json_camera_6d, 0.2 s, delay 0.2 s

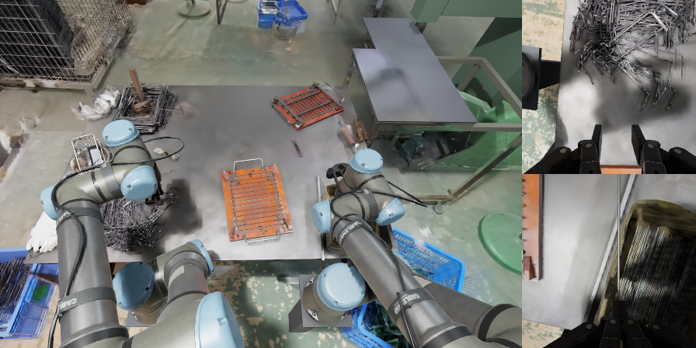R 271 133 967, -2 53 85, 97 -21 15, 2. L -334 78 891, -2 56 83, -16 -82 55, 36. Camera 980, 2 -57 -82
{"right": {"position": [0.271, 0.133, 0.967], "rotation": [-0.259, -0.822, 0.508, 0.966, -0.209, 0.154], "gripper": 0.002}, "left": {"position": [-0.334, 0.078, 0.891], "rotation": [-0.986, 0.123, -0.112, -0.165, -0.818, 0.550], "gripper": 0.036}}

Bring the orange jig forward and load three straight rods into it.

{"right": {"position": [0.183, 0.097, 0.998], "rotation": [-0.753, -0.566, 0.336, 0.657, -0.631, 0.412], "gripper": 0.000}, "left": {"position": [-0.334, 0.078, 0.891], "rotation": [-0.986, 0.123, -0.112, -0.165, -0.819, 0.550], "gripper": 0.036}}
